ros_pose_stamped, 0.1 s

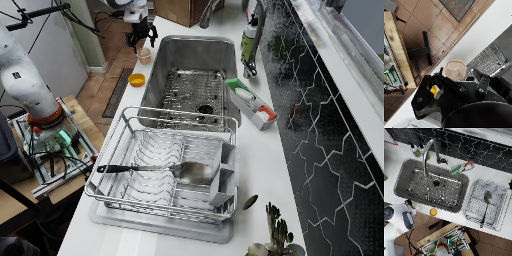R 504 9 311, 0 0 -100, 100 -9 0, 89. Camera 28 -891 895, 43 49 -76, 76 -66 0
pose: {position: {x: 0.5043, y: 0.0090, z: 0.3105}, orientation: {x: -0.737, y: -0.675, z: 0.000, w: 0.001}}
gripper: {position: 0.0890}

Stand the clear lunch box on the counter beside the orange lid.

pose: {position: {x: 0.4965, y: 0.0068, z: 0.3625}, orientation: {x: -0.735, y: -0.678, z: 0.001, w: 0.001}}
gripper: {position: 0.0886}
